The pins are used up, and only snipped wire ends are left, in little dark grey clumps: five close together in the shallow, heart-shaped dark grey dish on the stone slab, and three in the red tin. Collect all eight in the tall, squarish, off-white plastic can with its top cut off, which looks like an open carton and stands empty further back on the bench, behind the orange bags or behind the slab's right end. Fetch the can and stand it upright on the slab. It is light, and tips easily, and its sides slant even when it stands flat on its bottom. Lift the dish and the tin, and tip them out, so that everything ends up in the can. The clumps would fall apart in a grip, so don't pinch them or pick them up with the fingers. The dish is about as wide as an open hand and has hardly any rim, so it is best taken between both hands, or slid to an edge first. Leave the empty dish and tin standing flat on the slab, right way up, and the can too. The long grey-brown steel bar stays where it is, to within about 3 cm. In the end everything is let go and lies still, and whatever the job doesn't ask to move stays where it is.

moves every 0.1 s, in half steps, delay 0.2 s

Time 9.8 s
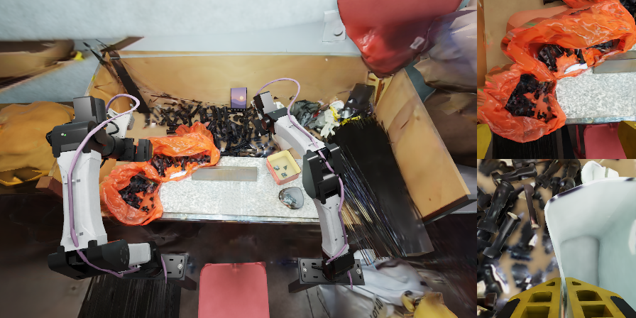C558 R529704423507581559590470531003 L419654356503589545600499495094

R497444506
R499458506504500501498
R499464506506500501498
R499482504
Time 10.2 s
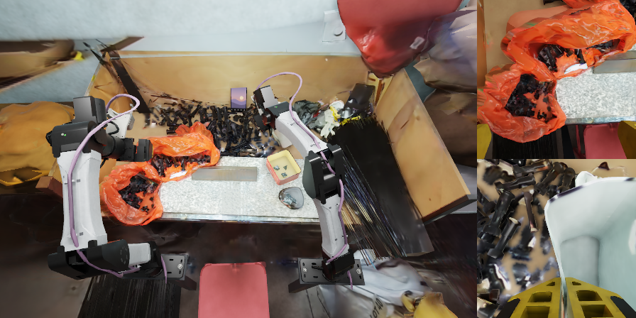C558 R529697424506580559590470531003 L419654356503589545600499495094

R500494502
R502492502
R502492502
R502492502
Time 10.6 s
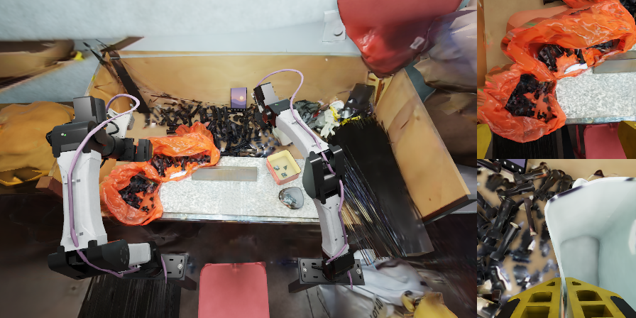C558 R529694424506580560590470530003 L419654356503589545600499495094

R500492502
R500492502
R502492502
R502492502
R502492502
R500492502
R500494502
R500494502
R500494502
R500496500
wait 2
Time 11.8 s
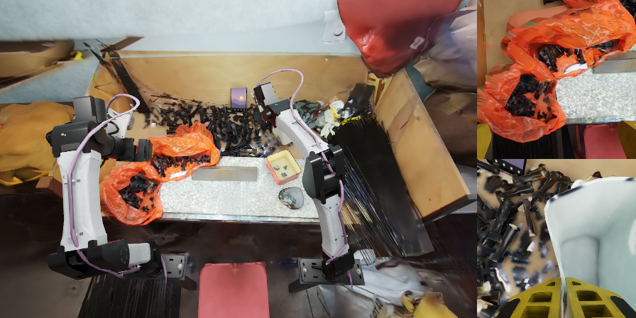C558 R529694424506579561590470530003 L419654356503589545600499495094

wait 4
R498494498500498500498
R497490496500494498498
R484470482501484496498
R474450470503476496498
R455422444506464497498
R436404421508454499498
R429412412508452501498
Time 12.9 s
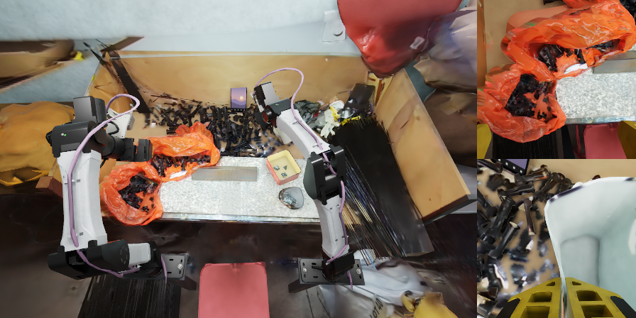C558 R528691423505579562588467535003 L419654356503589545600499495094

R428428418508456503498
R437454425504460503498
R454480448500472500498
R457490444498474502498
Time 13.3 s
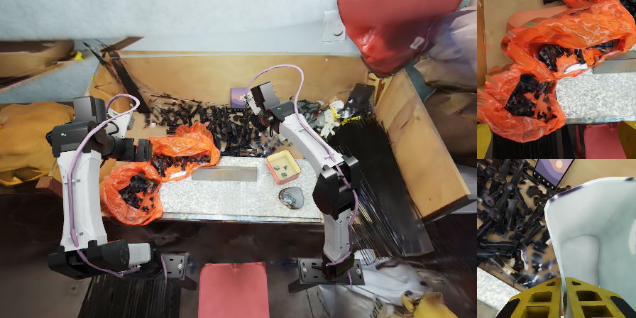C558 R519677410493575565579464550003 L419654356503589545600499495094

R456490436498472502498
R450486419498470502498
R454478436501474504498
R454478436501474506498
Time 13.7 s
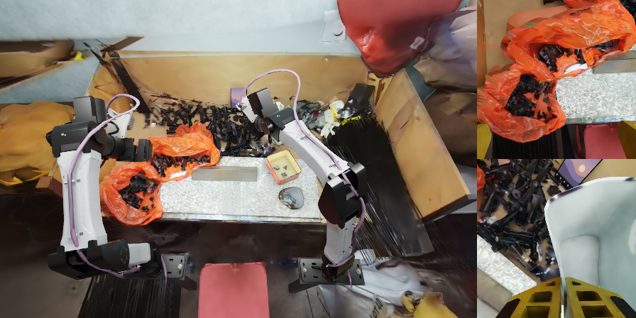C558 R515676401486576563571463560003 L419654356503589545600499495094

R458486432501474506498
R456494420497474504498
R458494432497476504498
R456492432499476506498
